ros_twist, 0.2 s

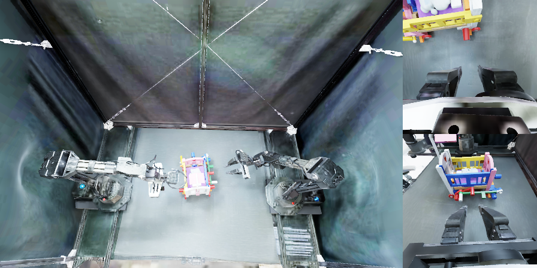R 112 -147 116, -15 87 -48, 99 15 -4, 27. L 3 173 183, -1 -26 -97, -100 0 1, 27. Camera -262 9 1215, 47 -1 -88, 2 -100 2

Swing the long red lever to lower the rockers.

right_twist: {linear: {x: 0.013, y: -0.005, z: 0.005}, angular: {x: -0.01, y: 0.03, z: -0.08}}
right_gripper: {position: 0.028}
left_twist: {linear: {x: 0.000, y: 0.000, z: 0.000}, angular: {x: 0.00, y: 0.00, z: 0.00}}
left_gripper: {position: 0.028}
